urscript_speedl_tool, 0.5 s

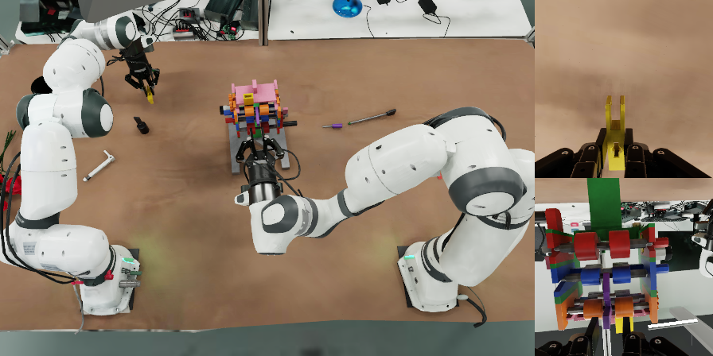R -32 849 505, -12 -1 99, -99 -3 -12, 29. L -476 1114 849, 10 94 -34, 97 -2 23, 18. Camera 1172, 0 92 39, 100 0 0

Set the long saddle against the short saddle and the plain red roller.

speedl(in_tool([0.027, -0.120, -0.109, 0.53, 0.46, -0.35]), a=5) # right
rq_move(104) # right
speedl(in_tool([-0.127, 0.032, -0.175, 0.19, -0.02, -0.09]), a=5) # left
rq_move(255) # left
